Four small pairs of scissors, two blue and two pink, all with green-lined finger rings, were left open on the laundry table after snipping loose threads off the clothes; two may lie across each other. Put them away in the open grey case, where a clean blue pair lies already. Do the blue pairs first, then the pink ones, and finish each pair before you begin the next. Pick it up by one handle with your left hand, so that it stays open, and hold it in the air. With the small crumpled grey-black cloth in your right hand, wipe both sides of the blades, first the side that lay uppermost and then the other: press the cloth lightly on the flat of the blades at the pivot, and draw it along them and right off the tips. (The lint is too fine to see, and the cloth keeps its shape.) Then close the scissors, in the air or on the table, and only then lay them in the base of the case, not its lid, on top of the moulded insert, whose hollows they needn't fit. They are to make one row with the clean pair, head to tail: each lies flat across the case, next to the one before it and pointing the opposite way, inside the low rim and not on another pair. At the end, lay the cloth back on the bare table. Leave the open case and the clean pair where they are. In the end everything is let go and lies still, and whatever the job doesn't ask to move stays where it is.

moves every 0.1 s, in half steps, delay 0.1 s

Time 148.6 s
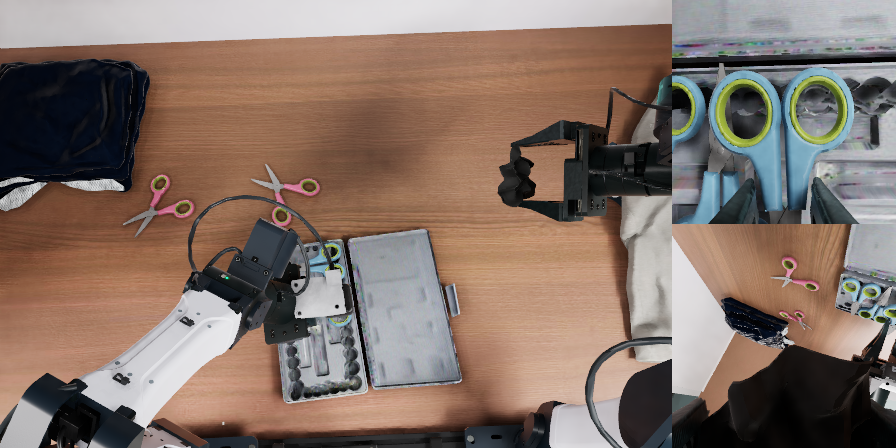C569 R557659328427562528499540408068 L492712298544589511514505401025

hold
hold
L504508498498504503490
L508516496495506506490
L511520493492506507490
L503530490491504508490
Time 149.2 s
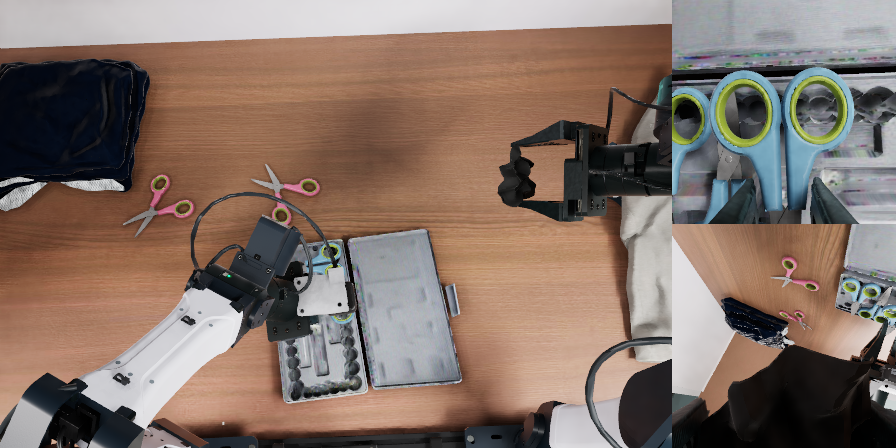C569 R557659328427562528499540408068 L494712298545589510512505401025

L496532489490502510490
L491530488490502510490
L491530488491502508490
L491530488491502508490
L491530488490502510490
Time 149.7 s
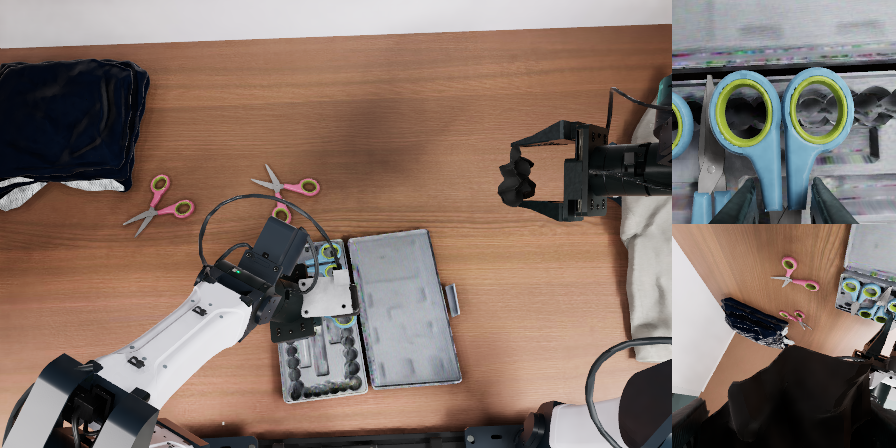C569 R557659328427562528499540408068 L494714297543590507511502401025

L491526488491502508490
L493520492493502505490
L493518492495502506490
L493518492495502506490
L493518492495502506490
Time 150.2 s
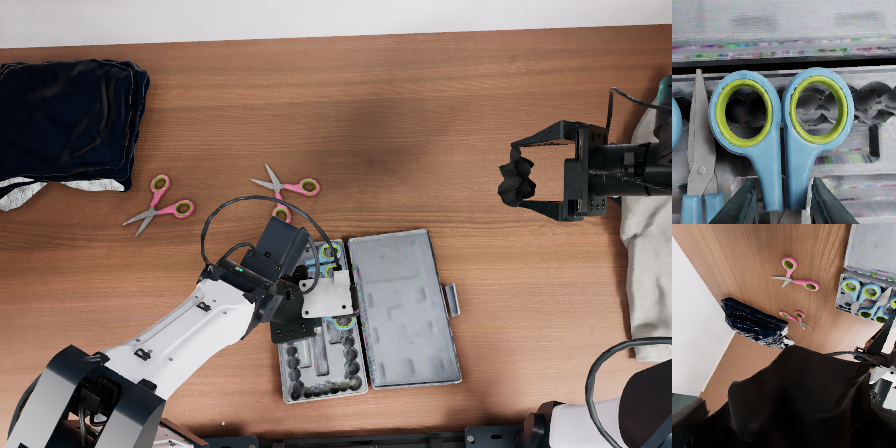C569 R557659328427562528499540408068 L494716297542591505511500401025

L495514493496500505490
L495508496
L495506496
L495504496
L495504496
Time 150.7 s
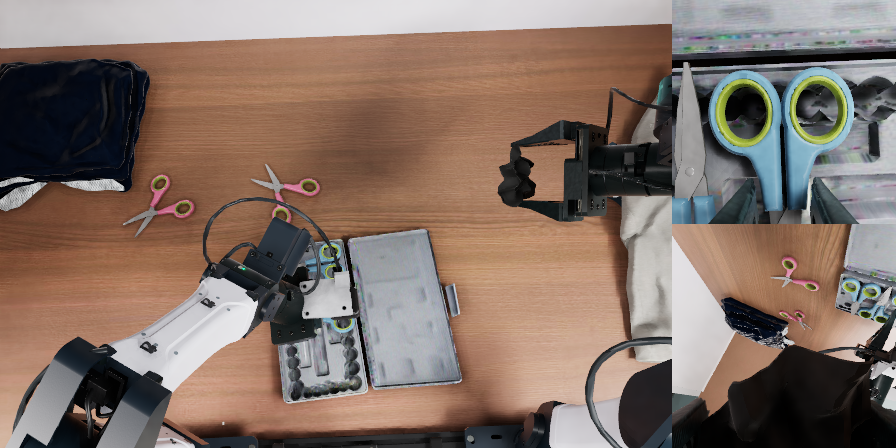C569 R557659328427562528499540408068 L494717296541591503511498401025

L497504498
L497504498
L498504496
L498502496
L498502496
L498502496
hold
L498502496
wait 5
L500498500
L502496501
L502496501500500500514
L502496501501500498509
L502496501501500498507
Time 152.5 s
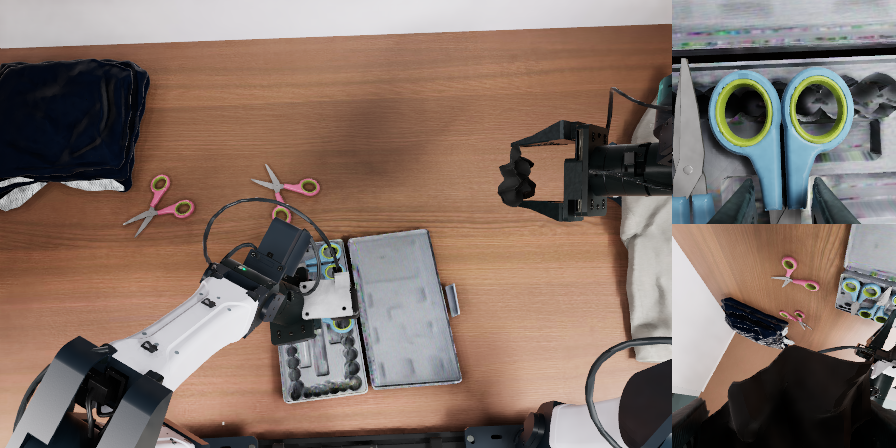C569 R557659328427562528499540408068 L494718296540592503511498401035

hold
L502496504
L502496504
L502496504
L507472511509500495500
L511448519519500489500
L515418527531500484500
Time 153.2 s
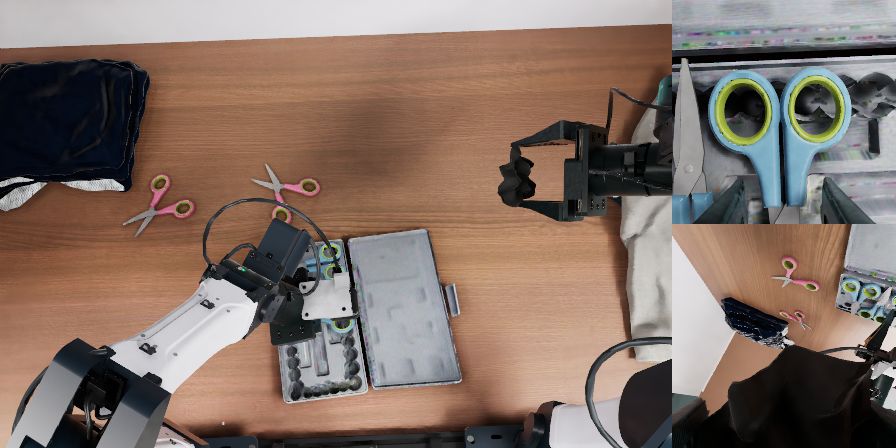C569 R557659328427562528499540408068 L494715297542591507511502401034

L515404527535500482500
L512404520535500482500
L509408515532500482500
L505442509496462476500
L502474504458424469500
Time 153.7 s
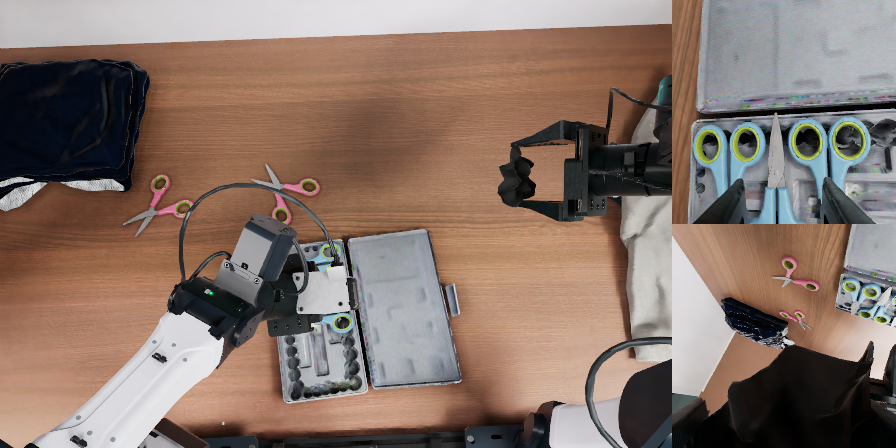C569 R557659328427562528499540408068 L496696301553580528516522404034

L500496500429394461500
L500498500417378457500
L500498500412372453500
L502498501410368452500
L500498503409366451500
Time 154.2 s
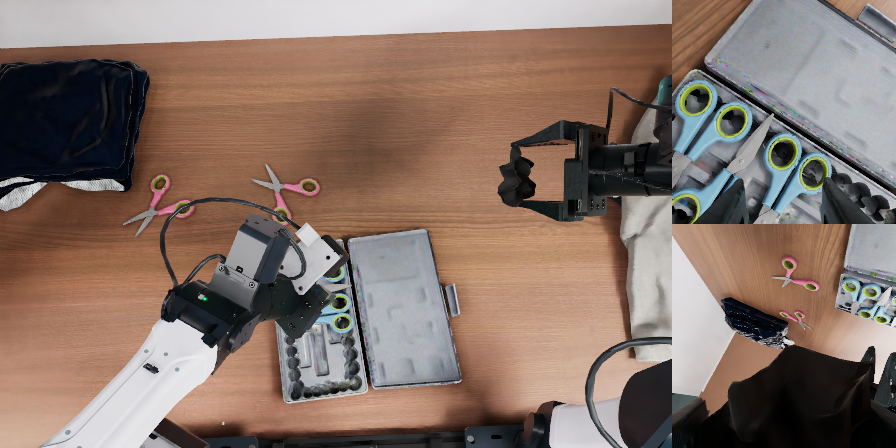C569 R557659328427562528499540408068 L496696301553580528569477432034

L500498503409364451500
L502498501409364451500
L502498501409364451500
L500498503409364451500
L500498503409364451500
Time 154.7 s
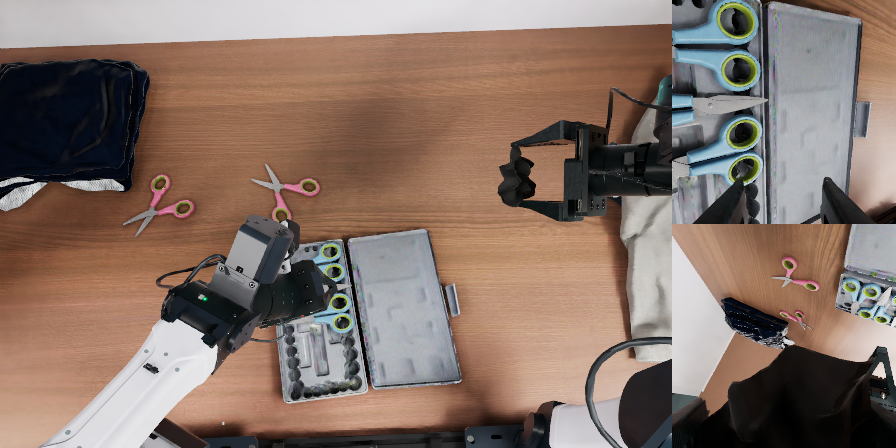C569 R557659328427562528499540408068 L496696301553580528573440532034

L496508530436396478500
L493518561463428504500
L494514566484458518500
L489512578499470527506
L486512586503476535506
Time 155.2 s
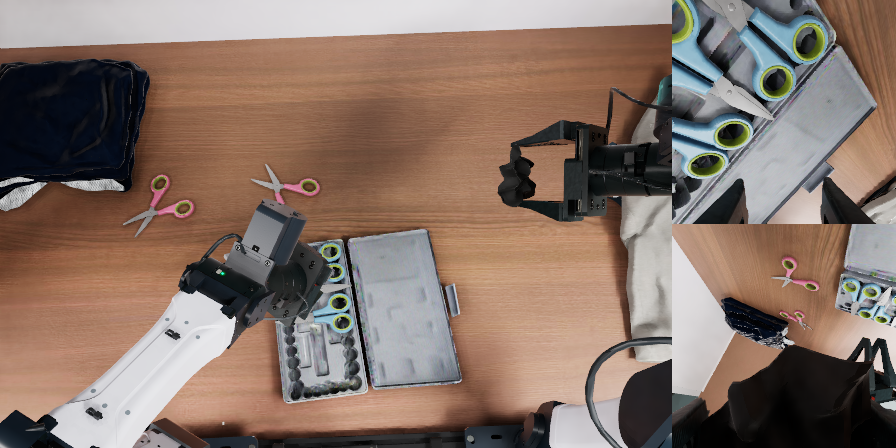C569 R557659328427562528499540408068 L496699307544586526547453575035

L488512577505480532500
L484516582507482536500
L482518588506482541500
L484514579506484535500
L482516580506484538507
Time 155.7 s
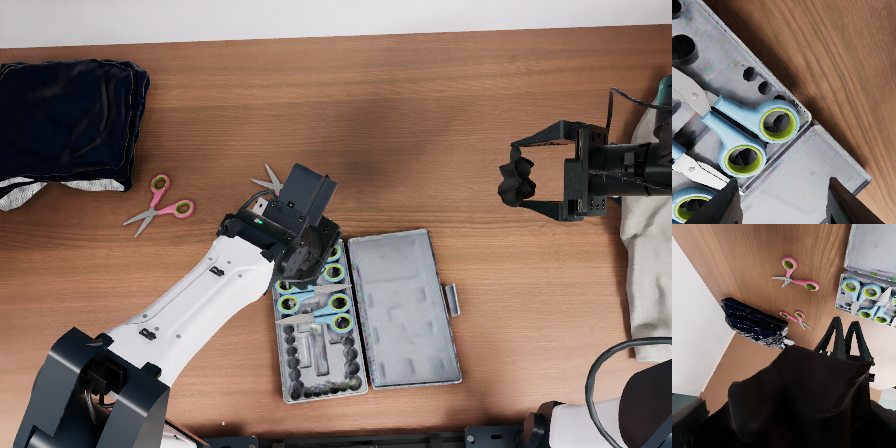C569 R557659328427562528499540408068 L495704322520594529549465580039

L480516586508482542507
L485514577508486535500
L481516579507484539500
L479516585507484543500
L485514580510486536500
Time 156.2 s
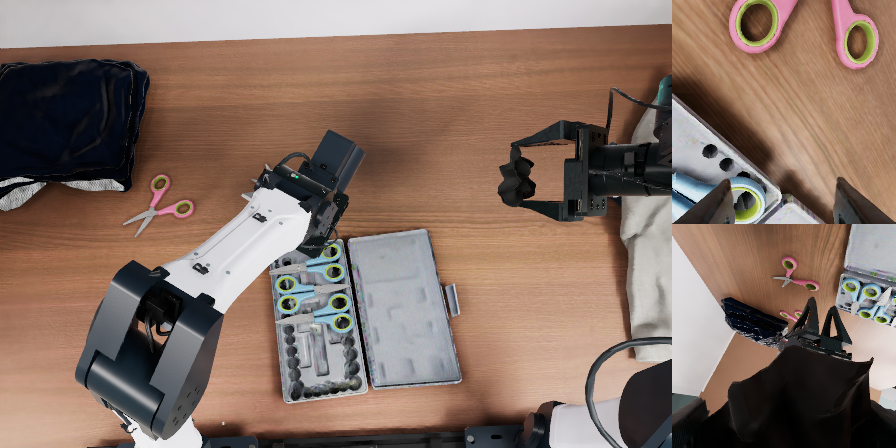C569 R557659328427562528499540408068 L493708333499596528550476583045

L481522576509484540506
L477520574507482543506
L484518566510486536500
L482522555510486536500
L484520546509486537500
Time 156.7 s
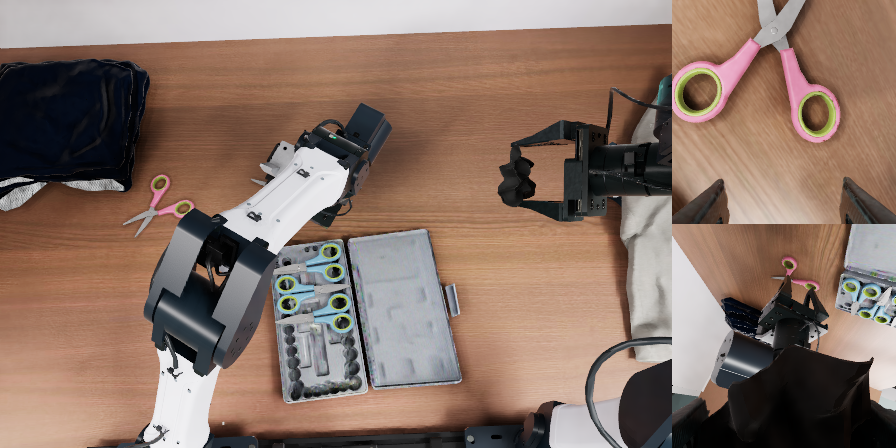C569 R557659328427562528499540408068 L491713345476593528548486587051

L487522548509486537500
L487518536509490530500
L487514533510490526500
L488508529510492523500
L489512530510492523500
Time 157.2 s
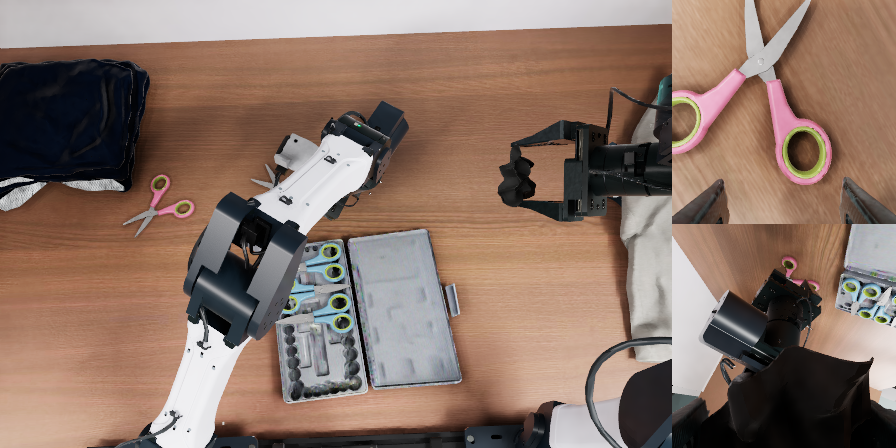C569 R557659328427562528499540408068 L490717351459587526544494590051

L489516524507492523500
L490516523505492522500
L491516524507494521500
L491514524508494519500
L492510519508496516500
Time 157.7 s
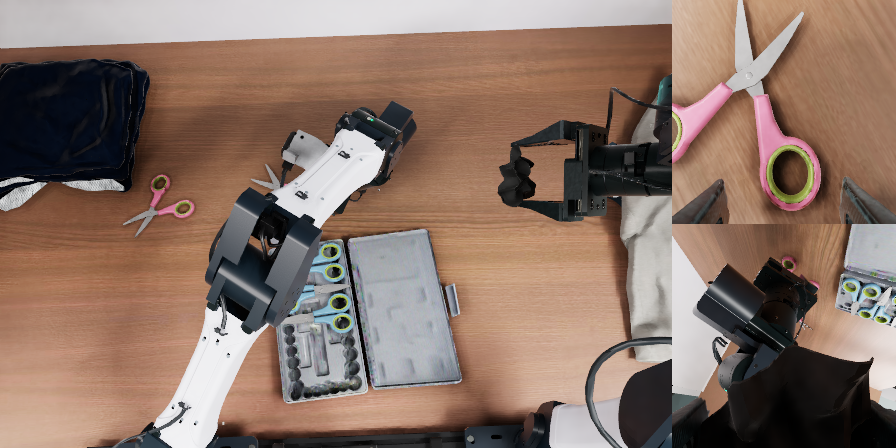C569 R557659328427562528499540408068 L490720353450583525542498591051

L493506515506498512500
L494504511505498509500
L494504511505500509500
L495504509505500509500
L494506508504500508500
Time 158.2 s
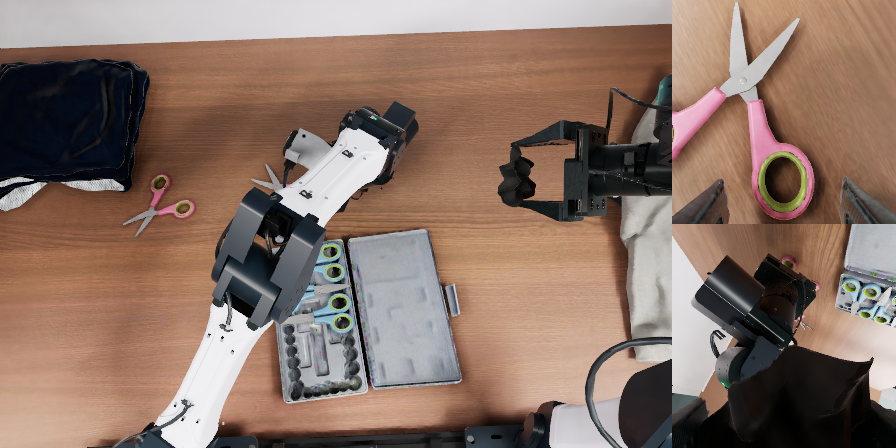C569 R557659328427562528499540408068 L489720354448581525541498591051

L495504506503500505500
L496502505
L498500503
hold
hold
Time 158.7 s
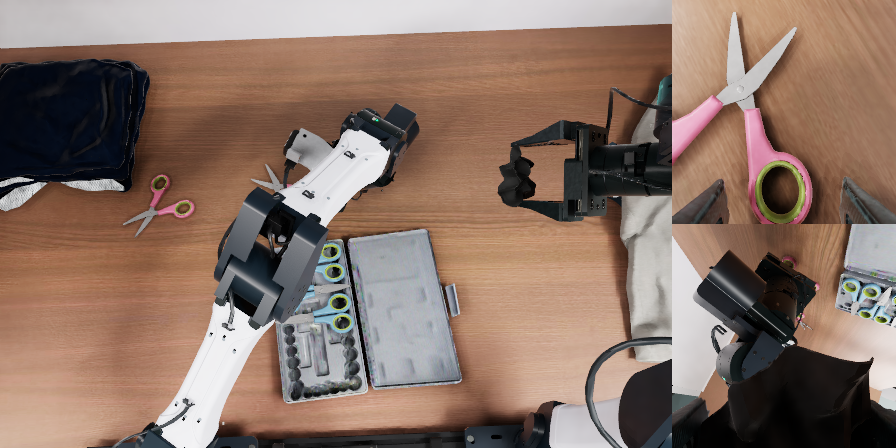C569 R557659328427562528499540408068 L489720355445579526541498591051

hold
L497506500499496502500
L494512498496492502500
L492516497495492503500
L492516497496494502500
L494512498497498500500
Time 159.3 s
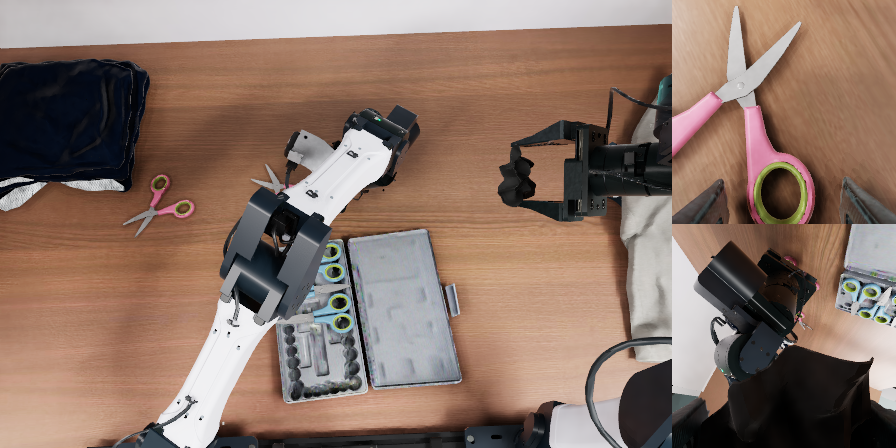C569 R557659328427562528499540408068 L488722355443579524539500592051

L492510497496498502500
L492508497
L494506498
L494506495
L494506495
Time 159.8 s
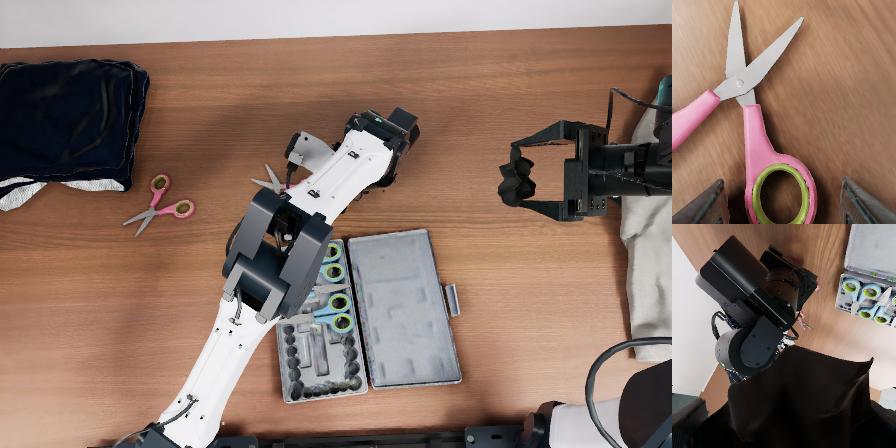C569 R557659328427562528499540408068 L488723355443578523538500592051

L494506495
L494506495
L494506495
L497506495
L498506496
L501506496
L501506496
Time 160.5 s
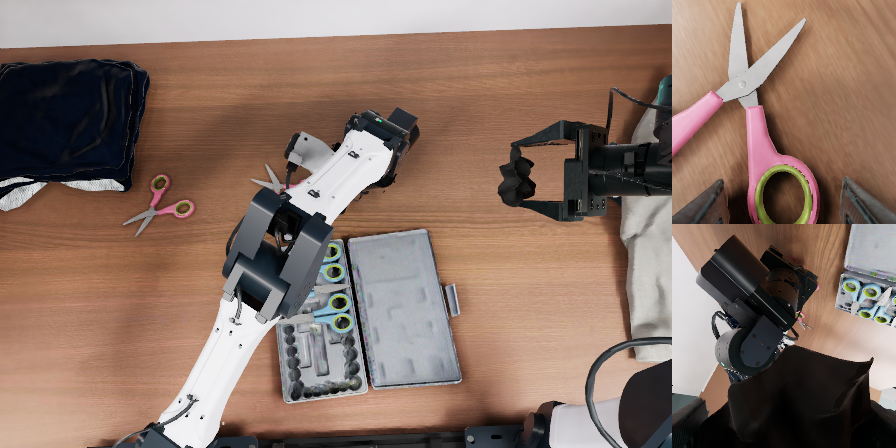C569 R557659328427562528499540408068 L488723355442578523538501592051

L500506497
L500506497
L501506496
L501506496
L500506497
L500506497
L500506497
L500506497
L500506497
L500506497498500499460
L500504497498500499460
L500504497498500499471
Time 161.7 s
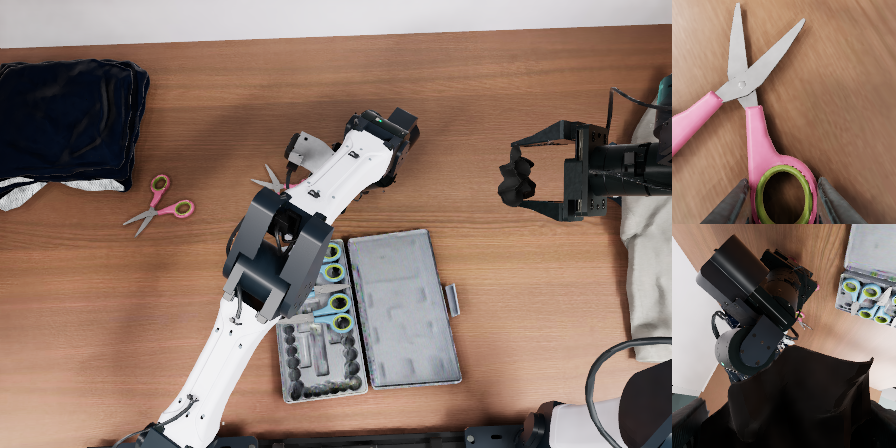C569 R557659328427562528499540408068 L488723355442578523538501593030

L500504497498500499471
L500504497498500499471
L502476504505500497490
L507448511511500493490
L504428511517506495490
L504410511524512496490
L499400504527526501490
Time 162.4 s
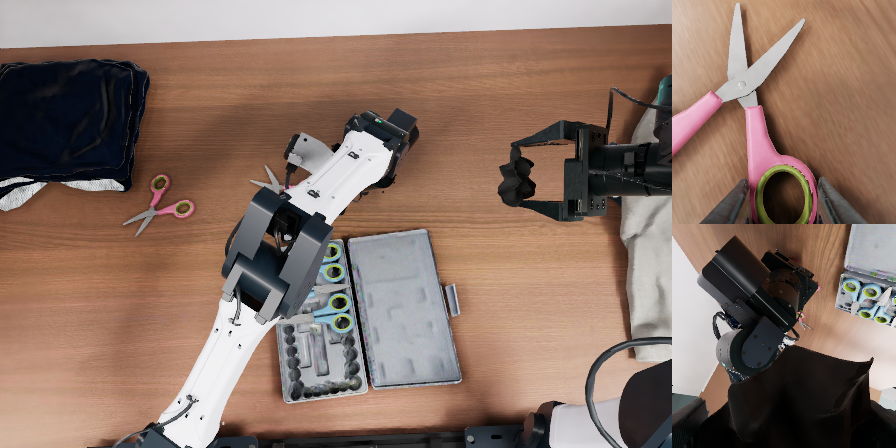C569 R557659328427562528499540408068 L487723353443579523539501592030

L492390507534536509490
L487386500535544517490
L482386496534548524490
L478390493532548530490
L476390491531548535490
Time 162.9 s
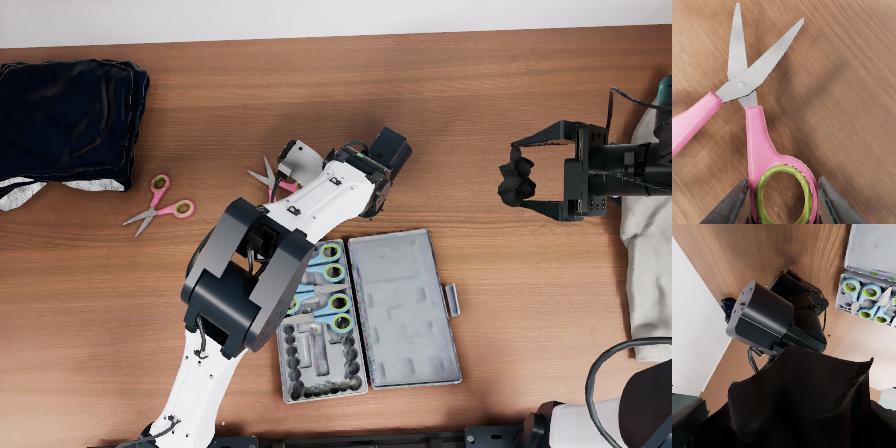C569 R557659328427562528499540408068 L486717351451572549560487579030

L476390489533546536490
L476392486531546538490
L472396483530544539490
L472400481529544538490
L472404478527542539490
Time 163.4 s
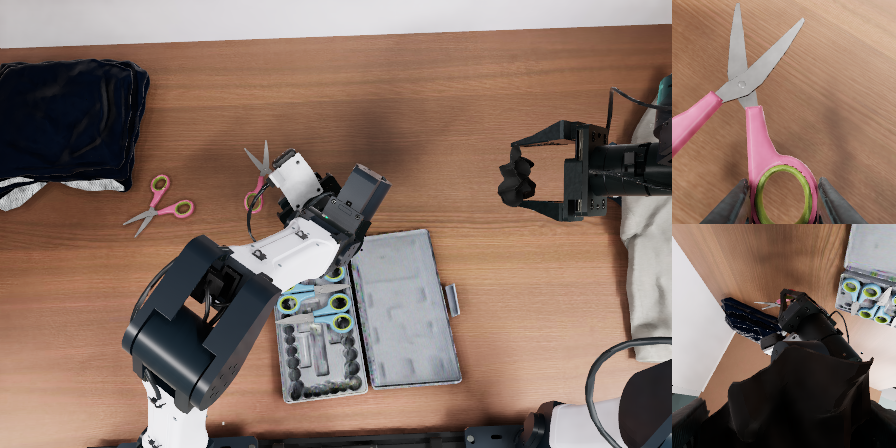C569 R557659328427562528499540408068 L483709349461556573580482557030

L473408476526542541490
L473412476525542540490
L475420477523542539490
L476424479523542536490
L476426479524542534490
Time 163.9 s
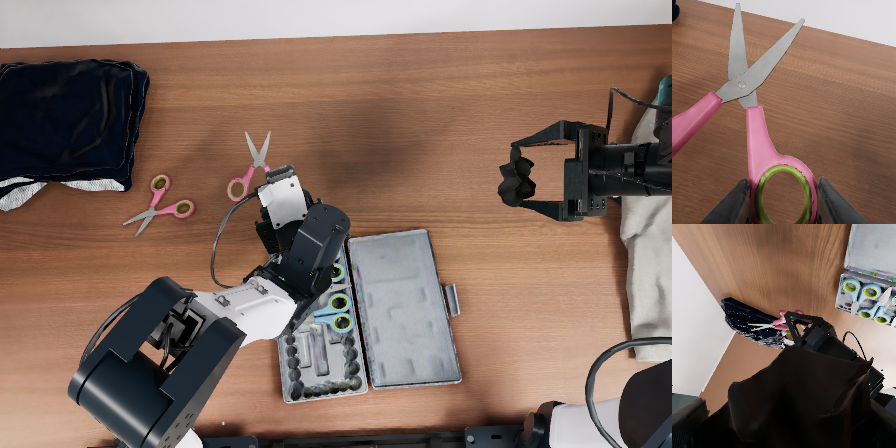C569 R557659328427562528499540408068 L479699344477537590595489528030

L480428480525544533490
L483428479526544531490
R471492498500494500490 L489432481525540527490
R442482495500490500490 L495434483524538524490
R419474492502486501490 L498434486525536520490
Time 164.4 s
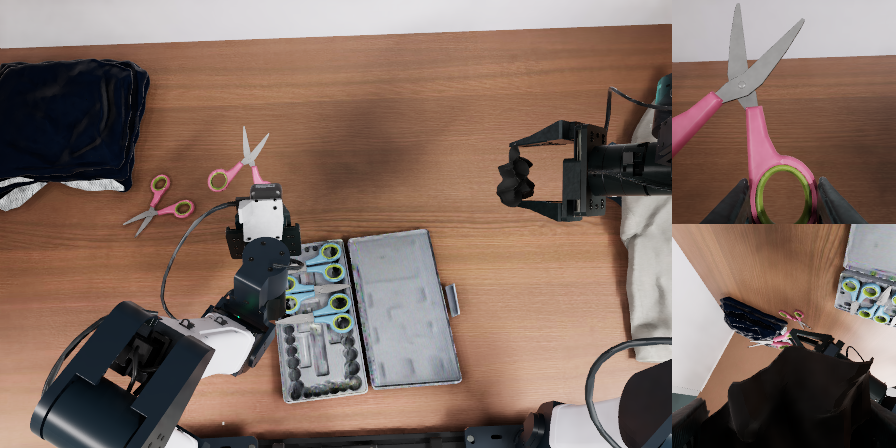C569 R553659328426562526502540408068 L474693339498523597600506500030

R444474494500492500490 L500440490521526512490
R445472495500494500490 L501440488523526510490
R436468498500494500490 L500434487525526510490
R418464494500490500490 L492430484529528512490
R445468495 L499436489527522508490
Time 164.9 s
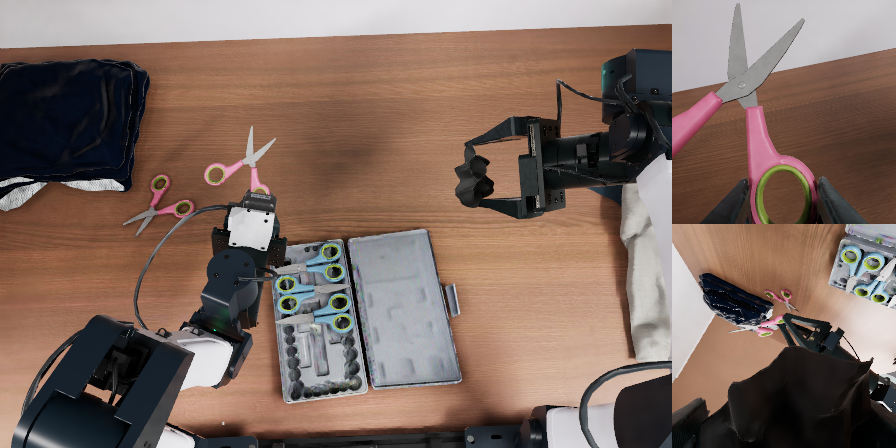C569 R539655326424562519510540409068 L472691337513518597598514484030

R447468496500496500490 L500436487527524508490
R437468499501494498490 L498436483525526510490
R418464497501490498490 L493434479529530512490
R444474499 L501434486528524509490
R446482503496496499490 L504438482528526509490
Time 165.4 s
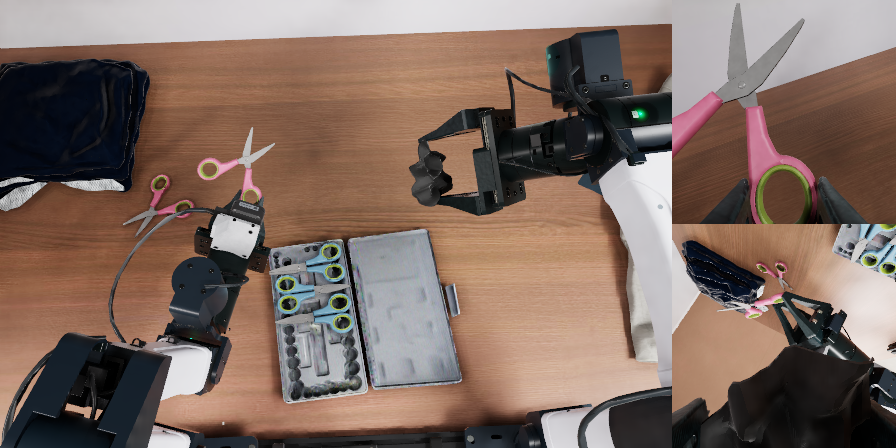C569 R525649324422562514517542411068 L470687335526513596594521471030

R438484504496494499490 L500436480530528511490
R418480504497490498490 L495432478531530512490
R442490505496494499490 L503436480528524509490
R444490507494496498490 L507436478530526511490
R435488508495494496490 L501436476530528514490
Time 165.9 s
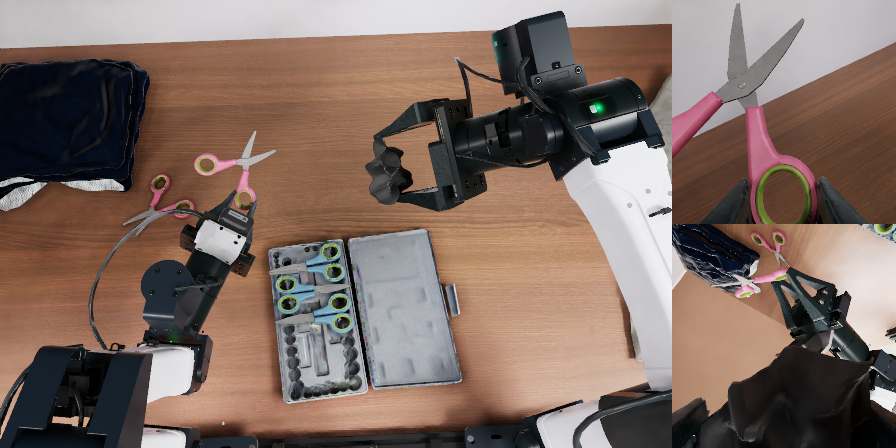C569 R514645324422561509523542412068 L468685333539509592588526460030

R416482503497490498490 L494434475532530515490
R442494503494494498490 L502440478529524512490
R442500503492496497490 L506442477529528512490
R435502505494494495490 L501440476530528514490
R423500501495490496490 L497436478532528515490
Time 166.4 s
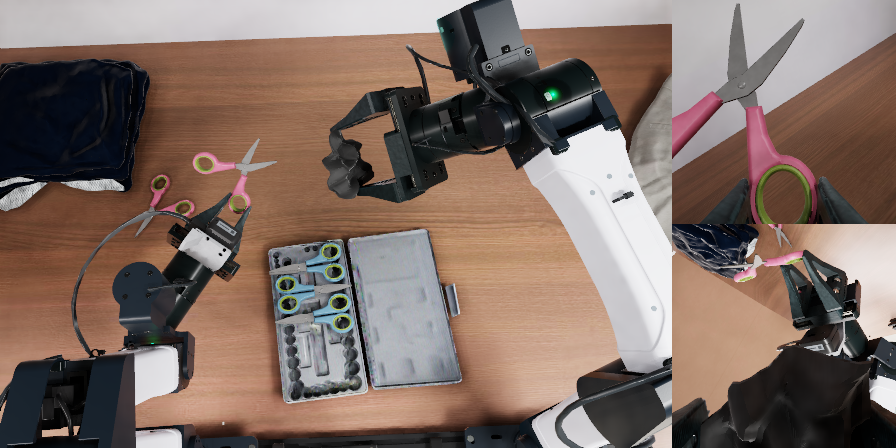C569 R502641324421561504529543414068 L466682330552505585580533450030

R443506501495494496490 L504436482532524515490
R455516505495496496490 L504432485533522513490
R459522506495496496490 L500434490531520512490
R457526507495496496490 L499434492531516512490
R461524507497496498490 L498438493530514514490
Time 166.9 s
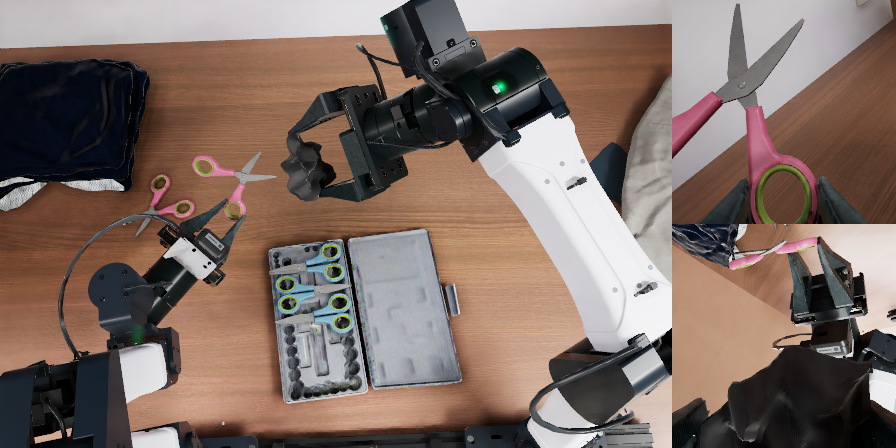C569 R491641323421562499534542416068 L466680326563502578571539441030

R467520507 L498442493529512512490
R471516508498498499490 L497442498527510511490
R472516506 L497444498525508510490
R471518508498498496490 L496446499525506510490
R472518506498498496490 L494448498525504510490
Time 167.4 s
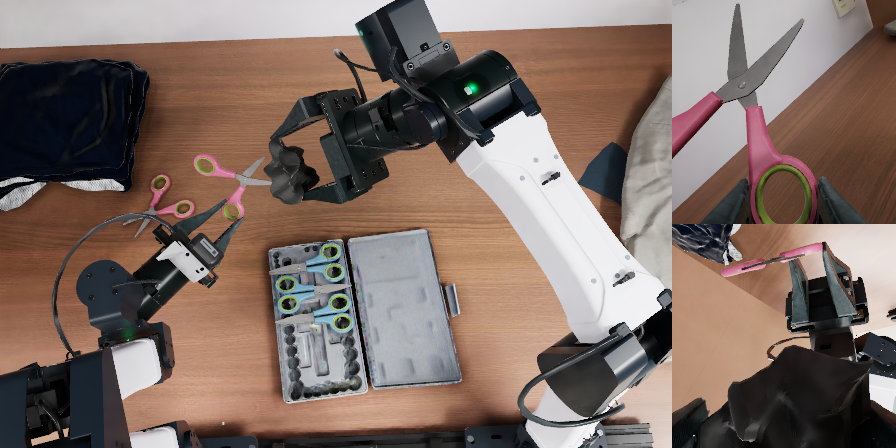C569 R487643323421562497536541416068 L466678325569501573565543438030

R475516506 L494448501524504509490
R481516505 L494450501524502509490
R485512506 L495450503522500507490
R487510507 L495452503522498507490
R487510507 L493452505522498507490
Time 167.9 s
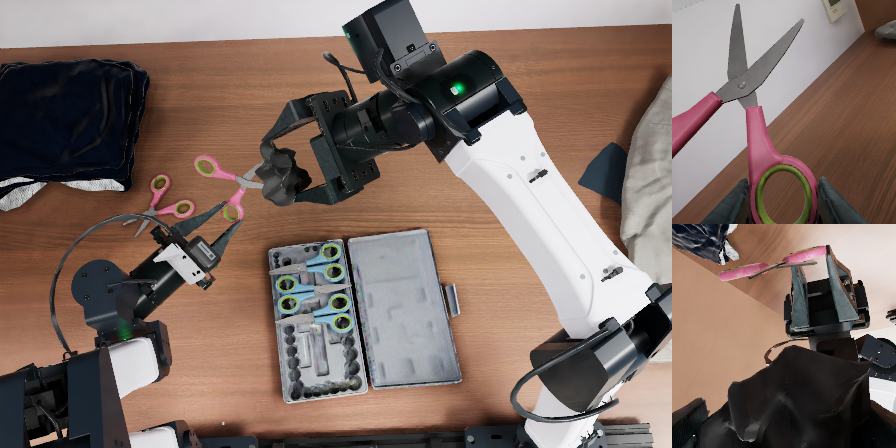C569 R485644323422562496537541417068 L466677324571500570563544436030

R487510507 L493452505522498507490
R488512506 L495460503518498506490
R492512504 L498474503512498504490
R495506503 L499488502506498502490
L499496502
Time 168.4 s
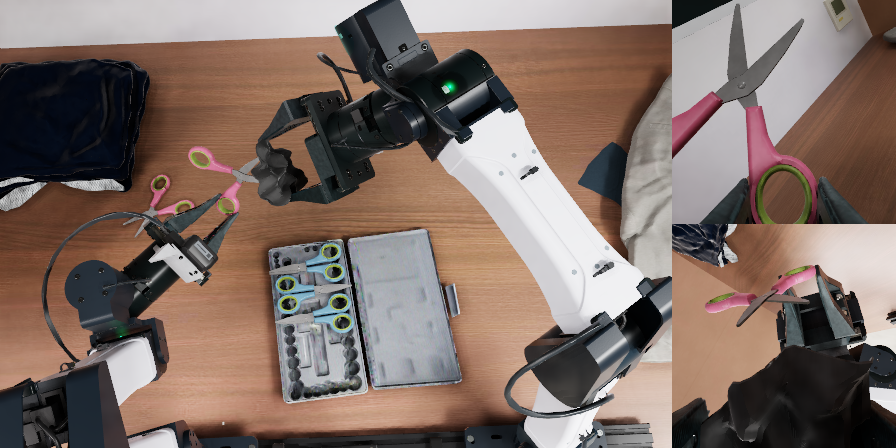C569 R483645323423563495538540416068 L465671325571496570562551440030

hold
hold
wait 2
R496478492496492512490
R492458484490486523490
R474470482485482532490
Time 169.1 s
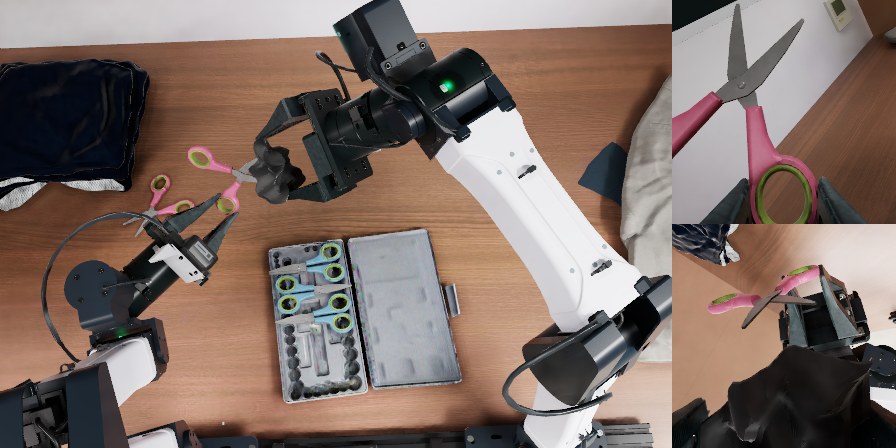C569 R482644324421561495537541417068 L465671325571496570562552441030

R458492485480480535490
R446528491479484527490
R446558491473488515490
R454560487475490506490
R466554488479494501490
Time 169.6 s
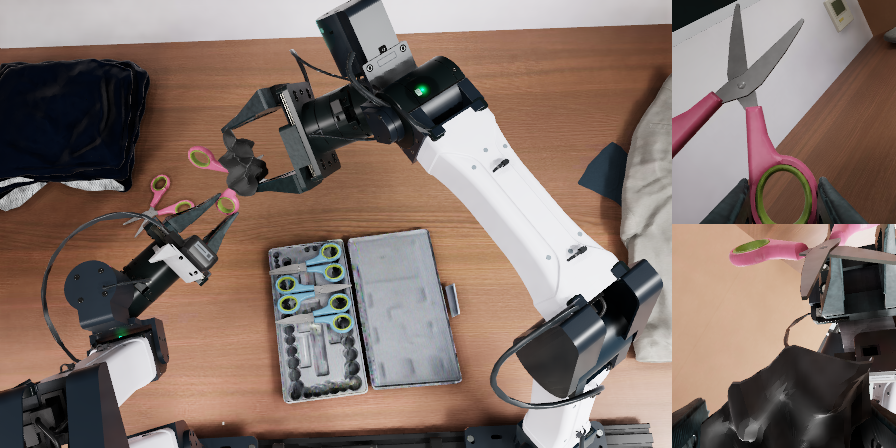C569 R472643325412545486536546419068 L465671325571496570562552441030

R475544496484496500490
R481542498487496497490
R484544498487496497490
R490534497491498498490
R498522499493498499490
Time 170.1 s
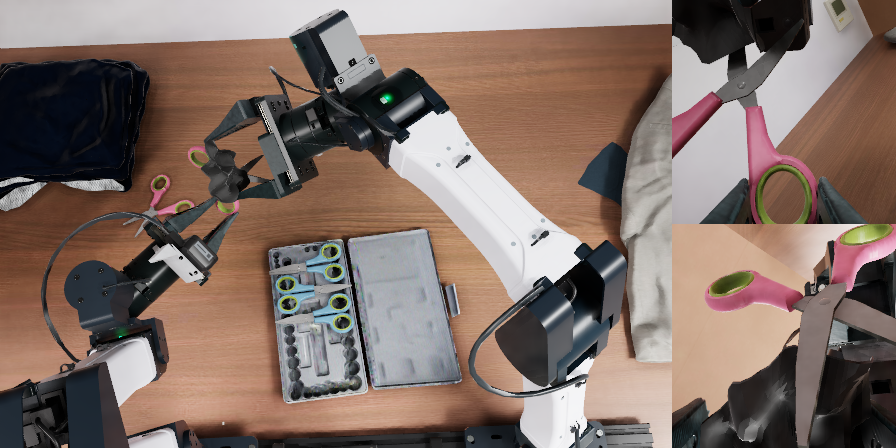C569 R466650326412544483537543418068 L465671325571496570562552441030

R506524499491498498490
R509526505491498498490
R511528509491498498490
R514526511493498499490
R512518507494496501490
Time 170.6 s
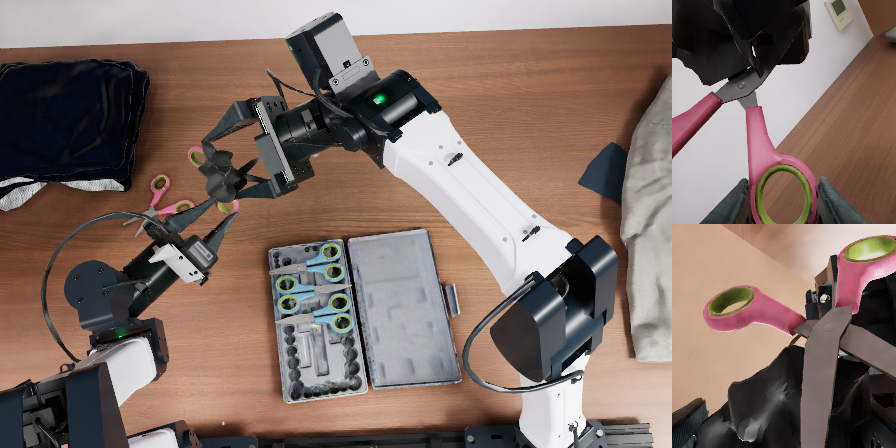C569 R465652327412544482537541417068 L465671325571496571562552441030

R513512506
R513510506
R514506508
R514506508
R512504507
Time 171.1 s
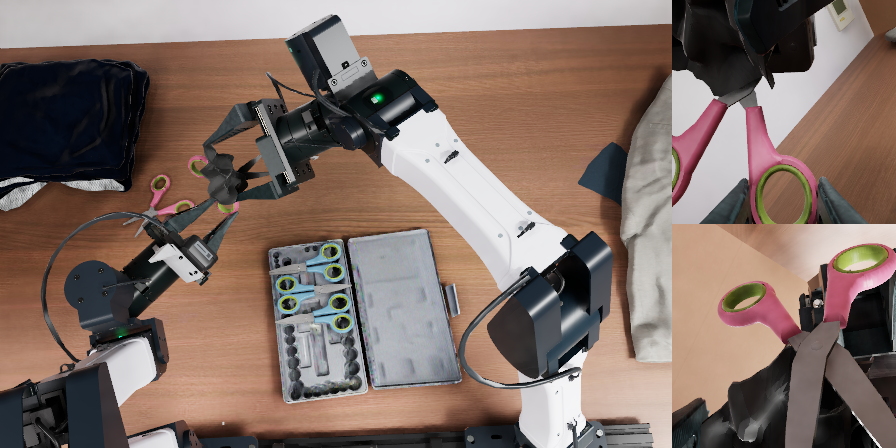C569 R466653326412543480539540417068 L465671325571496571562552441030

R509504507
R507506508
R504506508
R504506508
R502506507
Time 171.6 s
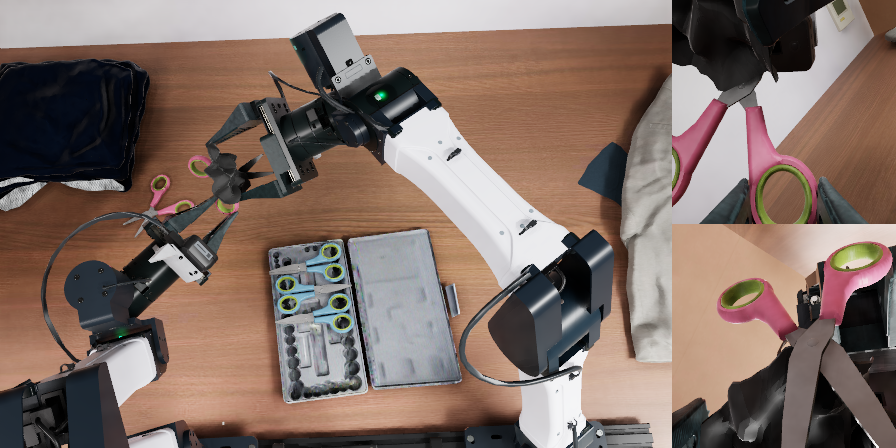C569 R467653327412542479539540417068 L465671325571496571562552441030

R502506507
R502506507
R503506505
R503506505
R502506504
R502506504
R502506504
R502504504
R502504504
R502504504
R502504504
R502504504
R502504504
R502504504
R500504503
R503502502
R507500501
R513494500
R518490499
R527482501
R533474503
R539466505507504501490
R543458506510504500490
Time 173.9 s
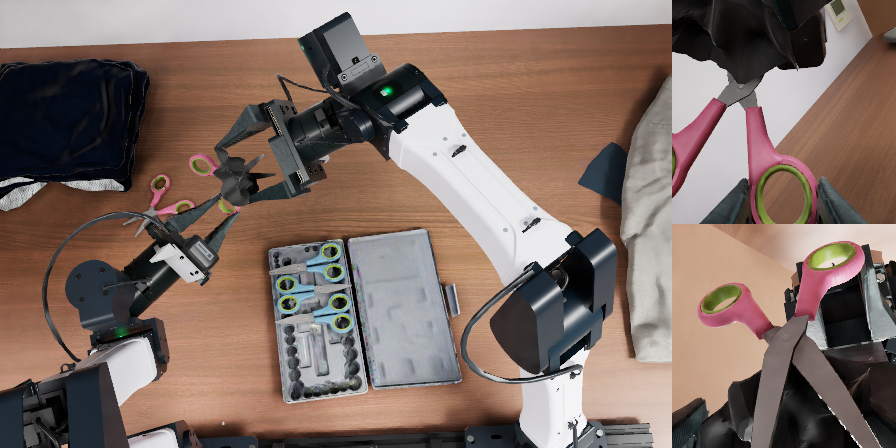C569 R470654325413542476541535416068 L465671325571496570562552441030

R548450507513504503490
R548444510516504505490
R548438507518502506490
R546436503518500506490
R535428492520496510490
